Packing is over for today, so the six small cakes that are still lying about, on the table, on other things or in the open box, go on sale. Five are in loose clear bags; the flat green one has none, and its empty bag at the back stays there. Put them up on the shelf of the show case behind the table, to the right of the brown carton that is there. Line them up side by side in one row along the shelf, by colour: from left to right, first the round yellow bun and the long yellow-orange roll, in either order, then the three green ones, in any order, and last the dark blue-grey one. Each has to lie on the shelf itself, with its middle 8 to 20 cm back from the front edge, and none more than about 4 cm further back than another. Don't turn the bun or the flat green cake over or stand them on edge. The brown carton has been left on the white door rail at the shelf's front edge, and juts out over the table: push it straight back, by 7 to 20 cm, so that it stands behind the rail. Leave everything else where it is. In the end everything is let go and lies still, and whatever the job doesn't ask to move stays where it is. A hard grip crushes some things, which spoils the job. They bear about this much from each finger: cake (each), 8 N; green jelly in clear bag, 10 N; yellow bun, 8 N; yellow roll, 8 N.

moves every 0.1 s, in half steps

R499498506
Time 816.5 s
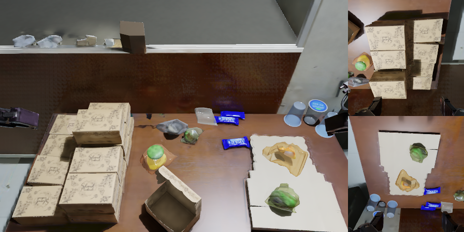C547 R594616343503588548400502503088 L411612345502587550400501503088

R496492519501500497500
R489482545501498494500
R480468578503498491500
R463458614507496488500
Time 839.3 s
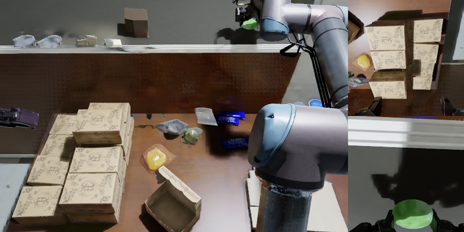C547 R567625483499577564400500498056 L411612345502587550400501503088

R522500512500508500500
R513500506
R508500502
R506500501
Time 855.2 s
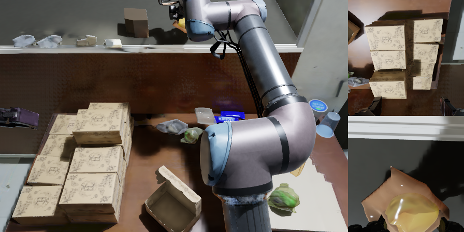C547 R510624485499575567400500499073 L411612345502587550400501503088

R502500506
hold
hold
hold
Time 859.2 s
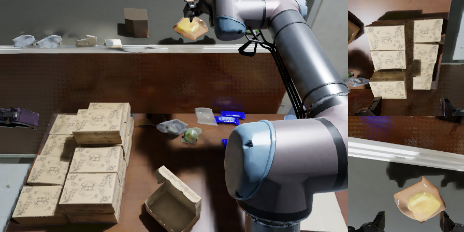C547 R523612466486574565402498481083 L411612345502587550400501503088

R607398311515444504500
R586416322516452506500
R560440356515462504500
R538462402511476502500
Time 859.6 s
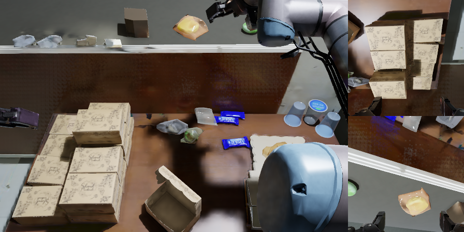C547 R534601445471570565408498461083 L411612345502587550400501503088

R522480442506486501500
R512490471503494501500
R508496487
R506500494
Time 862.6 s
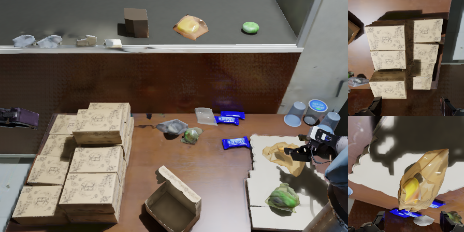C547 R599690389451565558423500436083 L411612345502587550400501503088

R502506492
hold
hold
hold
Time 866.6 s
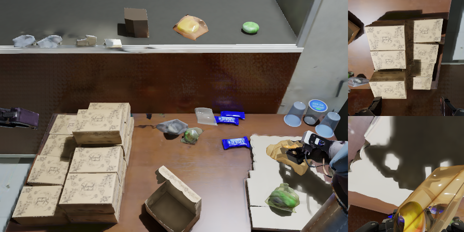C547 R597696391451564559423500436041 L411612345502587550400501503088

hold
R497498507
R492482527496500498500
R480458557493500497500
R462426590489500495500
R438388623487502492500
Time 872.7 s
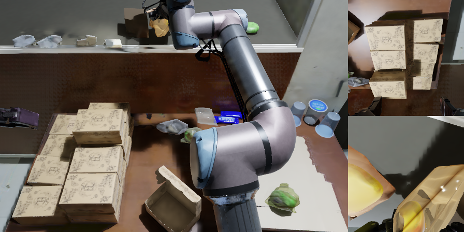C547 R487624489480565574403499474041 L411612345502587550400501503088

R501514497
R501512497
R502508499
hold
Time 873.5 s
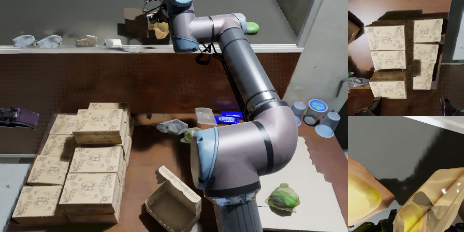C547 R487626489480565574403500474051 L411612345502587550400501503088

R503488491
R505478482
R507474474
R508470468
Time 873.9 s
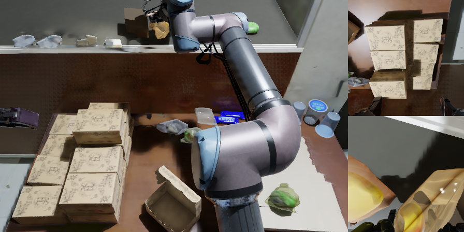C547 R487625487480564574403500474051 L411612345502587550400501503088

R509470467
R507478474
R505484482
R503490491
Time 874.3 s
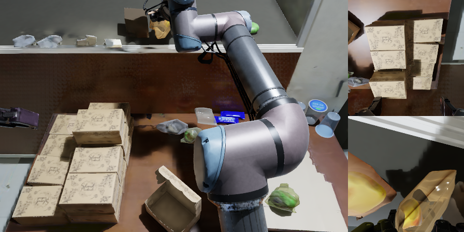C547 R488622484480564574403500474051 L411612345502587550400501503088

R501494494
R499498498
R500498500
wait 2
R501498494499496498500
R507498474497486495500
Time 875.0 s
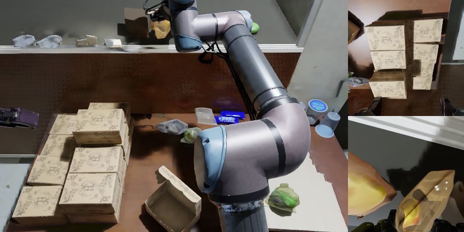C547 R488621483480564574403500474051 L411612345502587550400501503088

R517496443492472491500
R527496403487456487500
R535496361484442487500
R538494326484432487500
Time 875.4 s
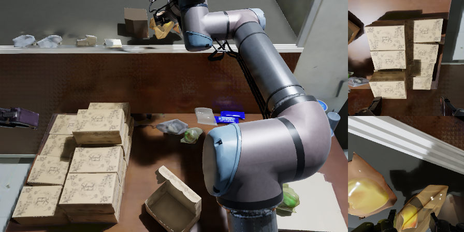C547 R491620473472569567409503459051 L411612345502587550400501503088

R535496301486428490500
R533498293489430495500
R525500308493438500500
R518502346497452502500
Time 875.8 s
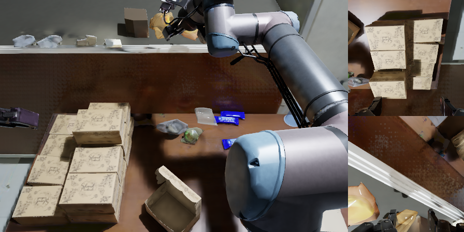C547 R495620450456573553425503434051 L411612345502587550400501503088

R511504394497468502500
R507504438498482501500
R504504466498492501500
R502504484
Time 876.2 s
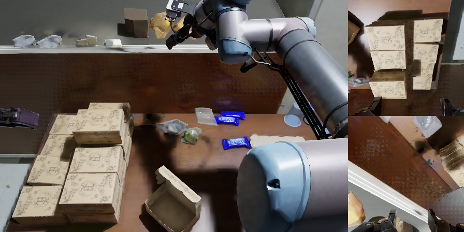C547 R496620440451573547432501427051 L411612345502587550400501503088

R500502493
hold
hold
R506522501500498500500
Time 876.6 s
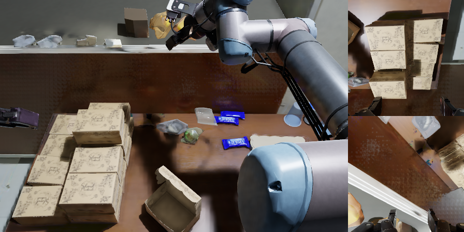C547 R496620439450573547432501427051 L411612345502587550400501503088

R519576499498492497500
R538650492497484495500
R558734476494476492500
R552708477496478493500
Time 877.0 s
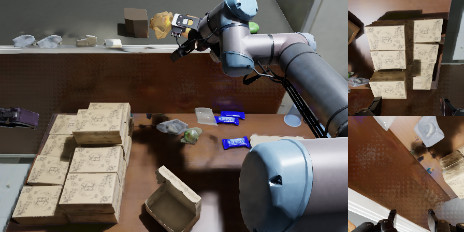C547 R500635438449574543436501423051 L411612345502587550400501503088

R563754453496474493500
R570782422495470496500
R557730431495476496500
R561746404496472498500
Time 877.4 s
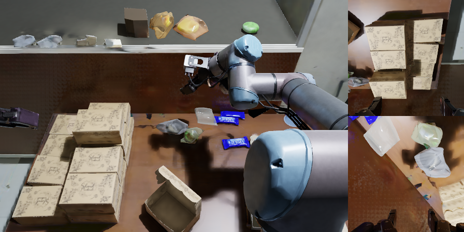C547 R508665431446576536445501416051 L411612345502587550400501503088

R556736386497472499500
R542682405497478499500
R537666401498480501500
R528624419498484501500
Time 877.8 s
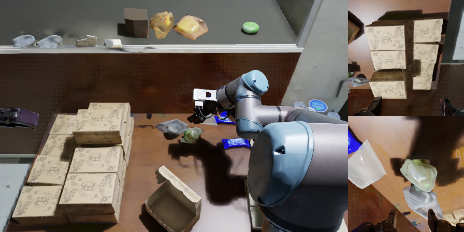C547 R513687421444577530453500412051 L411612345502587550400501503088

R519586442498490501500
R512554463500494500500
R507530481
R502516492
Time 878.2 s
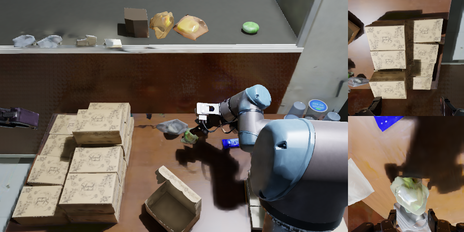C547 R515697414442577528457500410051 L411612345502587550400501503088

R501510497
R500506500
R500504500
hold
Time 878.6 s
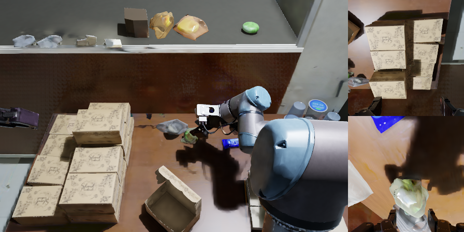C547 R515698413442577528457500410051 L411612345502587550400501503088

hold
hold
hold
R495510503500500500510
R490520507500500500510
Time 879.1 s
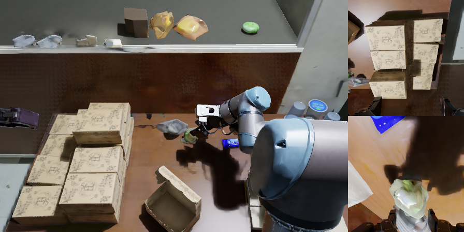C547 R515698413442577528457500410051 L411612345502587550400501503088

R487530509500500500510
R484530508500500500510
R484534508
R482534509
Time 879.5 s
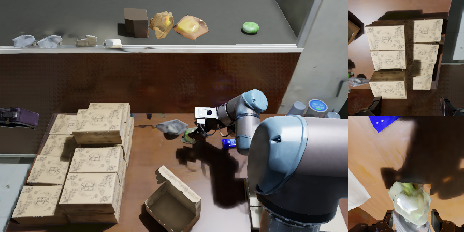C547 R514702414442577527457500410061 L411612345502587550400501503088

R482536509
R484534508
R484532508
R486528507
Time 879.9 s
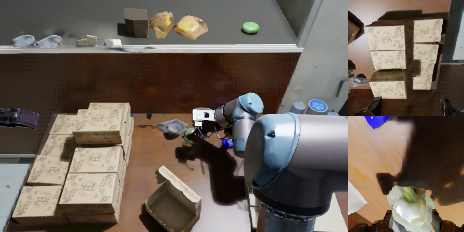C547 R512706415442577527457500410061 L411612345502587550400501503088

R487522506
R491518504
R492512503
R495506503
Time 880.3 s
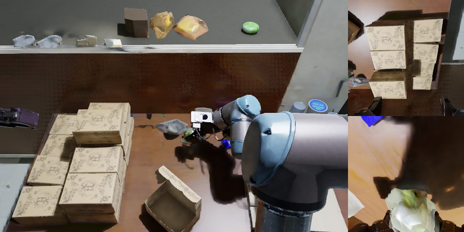C547 R511709416442577527457500410061 L411612345502587550400501503088

R497504502501500502485
R497502502501500502485
R497502502501500502485
hold
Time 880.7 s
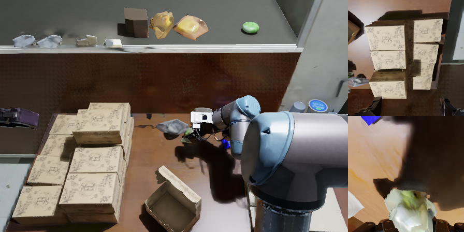C547 R511709416442577528457500410047 L411612345502587550400501503088

hold
hold
R503488498
R508478494
R513466491
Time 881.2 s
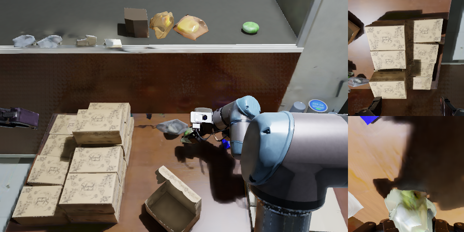C547 R511709416442576528457500410047 L411612345502587550400501503088

R518458491
R518458491
R513468494
R509478496
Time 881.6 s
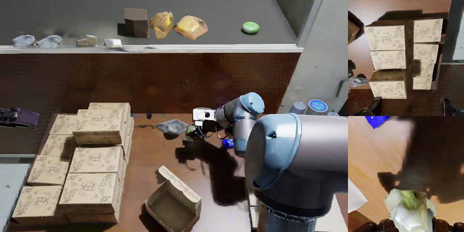C547 R512705415442576528457500410047 L411612345502587550400501503088

R506486498
R504492499
R502494499
R502496499
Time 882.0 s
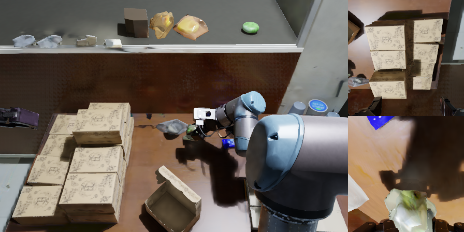C547 R513703415442576528457500410047 L411612345502587550400501503088

hold
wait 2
R507482514499504498500
R529430550498514497500
R563350598498532497500
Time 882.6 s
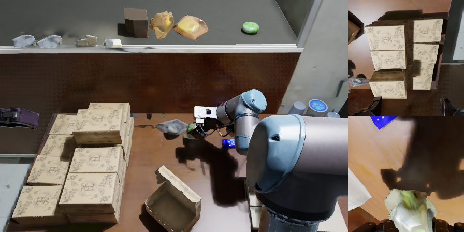C547 R514700416443577529455500411047 L411612345502587550400501503088

R600256635498550497500
R587284615498544497500
R609220617499556498500
R582286580499542498500
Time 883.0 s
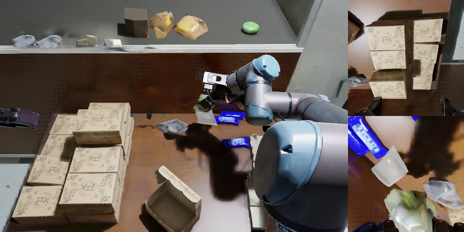C547 R523677430449578537441500419047 L411612345502587550400501503088

R599230573500552500500
R575292548502540499500
R589248539503546501500
R564310524503536501500
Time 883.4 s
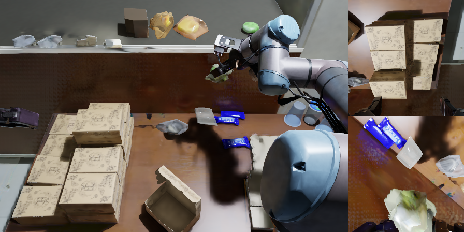C547 R535645438458578547425500434047 L411612345502587550400501503088

R569294514504538502500
R557324506502532503500
R542368501502524503500
R528414498501516502500
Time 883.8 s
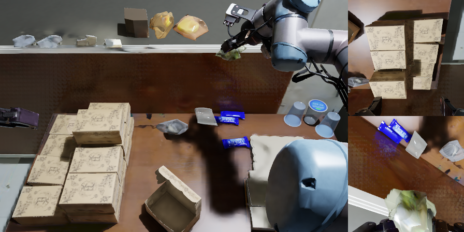C547 R542624440464577553417500444047 L411612345502587550400501503088

R516452499501508502500
R507476500
R506488501
R501494502
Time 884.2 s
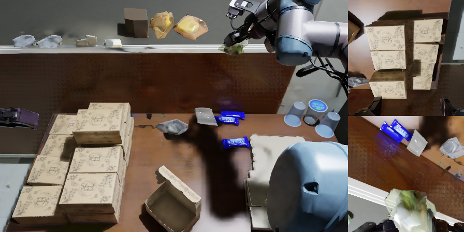C547 R544620439465577554416500446047 L411612345502587550400501503088

hold
hold
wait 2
R503502512499504498500
R509500542496514498500
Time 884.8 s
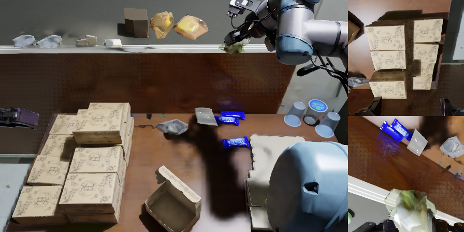C547 R544619440466576554415500447047 L411612345502587550400501503088

R517500587495528496500
R525500635492542496500
R531502672495556496500
R531506694496566498500
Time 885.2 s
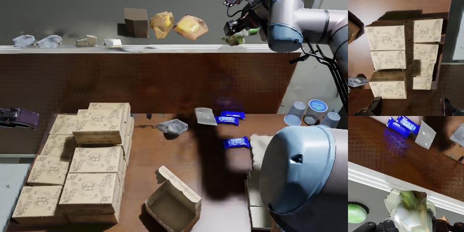C547 R546618451473578557409500458047 L411612345502587550400501503088

R527510699500572500500
R519516684503572501500
R513518657506564501500
R507518615506550501500
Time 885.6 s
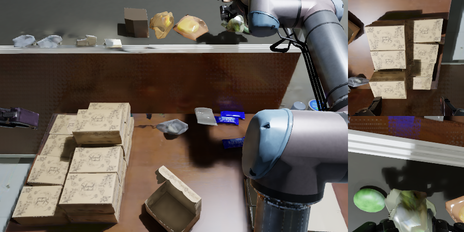C547 R550619477493578562401500489047 L411612345502587550400501503088

R502514575506534501500
R500512543503520501500
R500508522502510499500
R499506510
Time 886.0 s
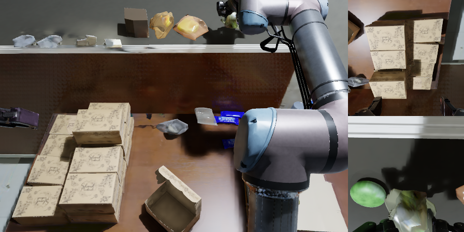C547 R550620483500577564400500500047 L411612345502587550400501503088

R499506506
R499506503
R498506501
R500504500
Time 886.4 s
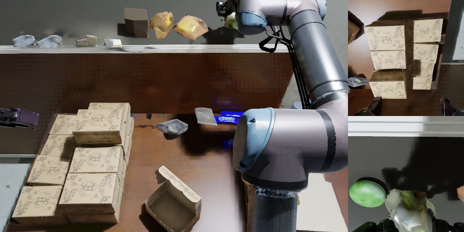C547 R550621484501577564400500500047 L411612345502587550400501503088

hold
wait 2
R499510498
R499520498
R500524500
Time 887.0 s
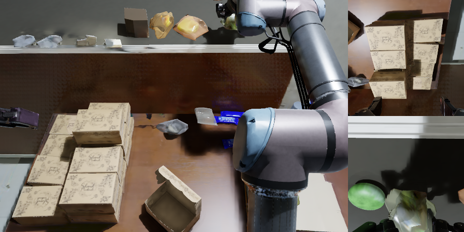C547 R550623484501577564400501500047 L411612345502587550400501503088

R500518500
R499514498
R499514498
R499508498
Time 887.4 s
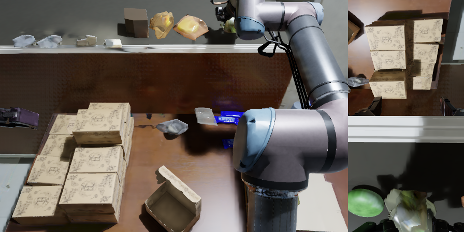C547 R550625484501577564400501500047 L411612345502587550400501503088

hold
R500500500501500502511
R500500500501500502511
R500498500501500502511
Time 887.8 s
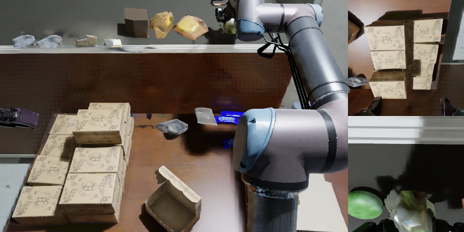C547 R550626484500577564400500500052 L411612345502587550400501503088

R500498500501500502511
R501488490
R502480482
R503476472
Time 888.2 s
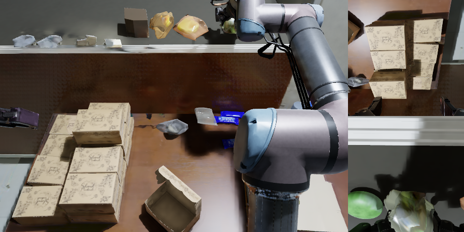C547 R550625483500577564400500500058 L411612345502587550400501503088

R502472467
R501472466
R502478474
R501486483
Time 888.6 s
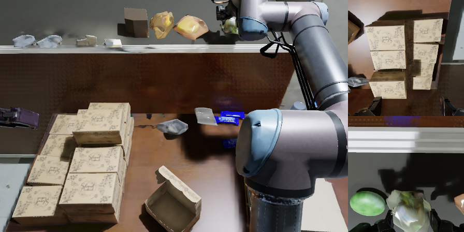C547 R550622479500577564400500500058 L411612345502587550400501503088

R502492492
R502496496
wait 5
R494498492
R482492466499498498500
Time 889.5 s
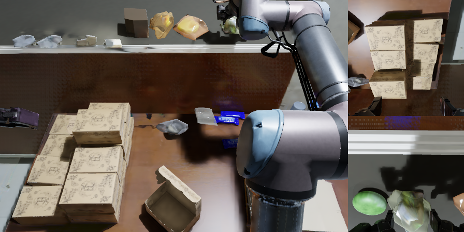C547 R550621478500577564400500500058 L411612345502587550400501503088

R462488429500494500500
R442484387500490500500
R426484350500486500500
R419490321500484500500
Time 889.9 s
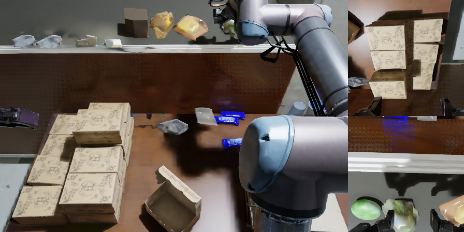C547 R545620467498577564400500497058 L411612345502587550400501503088

R421498310500484500500
R429506319500486500500
R446510354500488500500
R462508400500492500500
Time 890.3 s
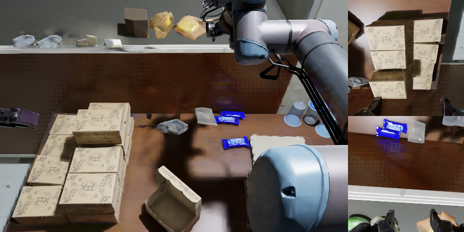C547 R536619446494577564400500491058 L411612345502587550400501503088

R477506441
R486504468
R492502484
R493502493
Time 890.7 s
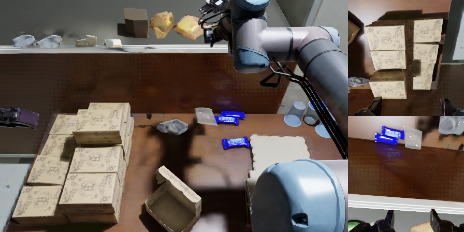C547 R535620440494577564401500490058 L411612345502587550400501503088

R496500498
hold
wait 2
R493514504
R477550508500496500500
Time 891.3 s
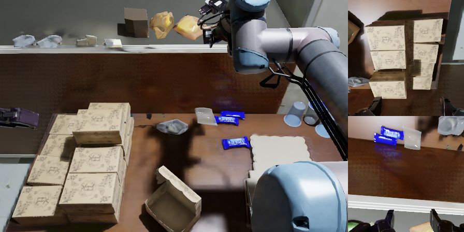C547 R534620440493577564401500489058 L411612345502587550400501503088

R450604512500492500500
R422670509498486501500
R394728496500482500500
R411692492500484500500
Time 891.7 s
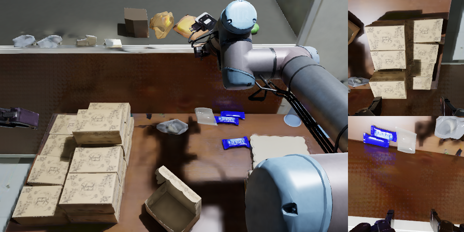C547 R527634441490577563401500485058 L411612345502587550400501503088

R397722475500482500500
R388742452500480500500
R410696455500484500500
R402714433500482500500
